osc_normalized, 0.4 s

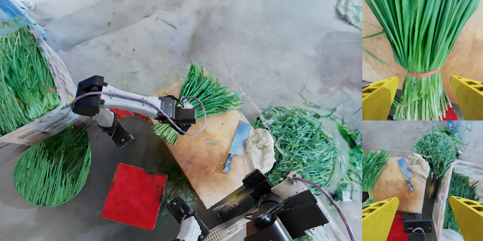R 276 -325 311, 51 -2 -86, 0 -100 3, 94. L 252 81 69, 22 6 -97, 13 -99 -3, 94. Camera 105 -113 898, 19 21 -96, 75 -66 0

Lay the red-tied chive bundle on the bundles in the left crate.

[0.000, 0.000, 0.000, 0.000, 0.000, 0.000, -1.00, 0.008, -0.002, -0.153, 0.002, -0.001, -0.002, -1.00]
